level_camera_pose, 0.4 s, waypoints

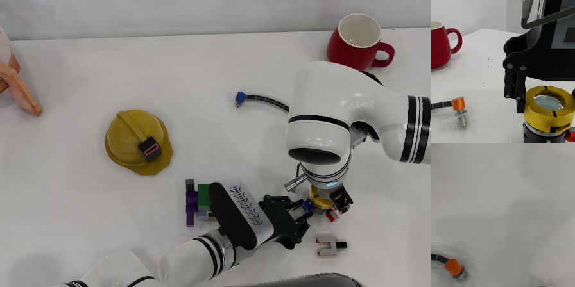R 175 698 252, 24 96 14, 51 0 -86, 50. L 140 749 233, 73 50 46, 53 0 -85, 18. Camera 775, 0 90 43, 100 0 0
R544675313524596514551500414050 L535687308573550546553500415018

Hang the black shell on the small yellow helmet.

R543675313524596514551500414038 L535687308573550546553500415007
